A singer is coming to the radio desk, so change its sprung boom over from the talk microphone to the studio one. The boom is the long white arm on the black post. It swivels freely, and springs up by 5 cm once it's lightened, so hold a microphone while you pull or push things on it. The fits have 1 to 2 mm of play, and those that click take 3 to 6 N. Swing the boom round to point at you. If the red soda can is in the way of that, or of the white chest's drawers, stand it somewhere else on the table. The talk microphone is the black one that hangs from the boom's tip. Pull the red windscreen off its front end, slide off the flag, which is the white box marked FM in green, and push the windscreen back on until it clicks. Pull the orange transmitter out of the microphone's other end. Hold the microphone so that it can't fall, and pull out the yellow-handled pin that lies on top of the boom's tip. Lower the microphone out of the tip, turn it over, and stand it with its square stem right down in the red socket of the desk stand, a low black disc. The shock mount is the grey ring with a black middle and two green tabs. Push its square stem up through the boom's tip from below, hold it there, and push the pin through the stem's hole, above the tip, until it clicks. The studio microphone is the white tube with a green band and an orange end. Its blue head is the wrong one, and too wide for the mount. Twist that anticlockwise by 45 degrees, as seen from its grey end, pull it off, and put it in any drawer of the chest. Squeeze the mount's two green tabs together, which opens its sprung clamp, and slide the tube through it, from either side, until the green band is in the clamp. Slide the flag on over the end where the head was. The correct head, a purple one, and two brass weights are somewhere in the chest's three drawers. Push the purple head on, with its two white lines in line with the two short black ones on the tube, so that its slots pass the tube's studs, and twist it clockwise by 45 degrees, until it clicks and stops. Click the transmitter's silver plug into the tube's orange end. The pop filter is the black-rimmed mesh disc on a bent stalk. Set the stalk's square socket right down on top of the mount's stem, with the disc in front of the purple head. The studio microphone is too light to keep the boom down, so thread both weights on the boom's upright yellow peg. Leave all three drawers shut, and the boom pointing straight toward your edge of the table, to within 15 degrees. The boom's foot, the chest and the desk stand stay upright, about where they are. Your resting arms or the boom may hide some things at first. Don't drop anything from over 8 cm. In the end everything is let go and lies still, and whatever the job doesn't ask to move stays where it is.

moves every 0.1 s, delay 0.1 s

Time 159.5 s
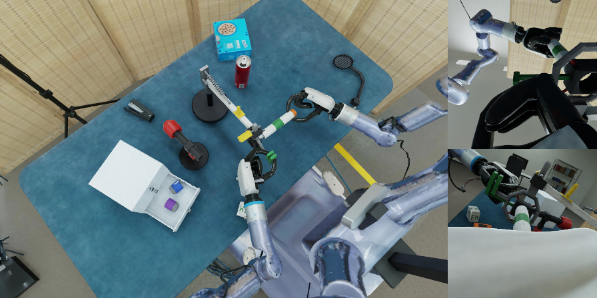C573 R555687334419507442444462574025e656643330 L537681298576476560440511579020e491640206

R492500493
R492500493
R491499493
R492499494
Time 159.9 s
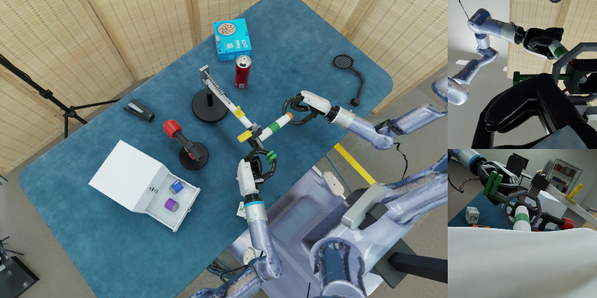C573 R552687332419508443444463574025e654645329 L536681298575476561440512579020e491640206

R492499493
R494498494 L502500500
R496498495 L504499500
R497497495 L505499500
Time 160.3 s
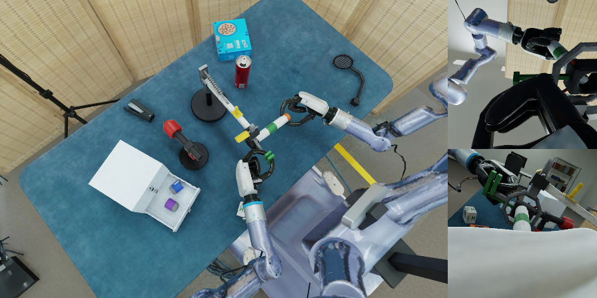C573 R550687332418508443445463575025e654646329 L535681298575476562439512578020e491640206

R497497495 L505499500
R497497495 L505499500
R497497495 L505499500
R497497495 L505499500
R497497495 L505499500
R497497495 L505499500
R497497495 L505499500
R497497495 L505499500
R497497495 L505499500
R497498495 L505499500
R501497497 L505499500
R504497500 L505499500
R507497503 L505499500
R510498505 L504500499
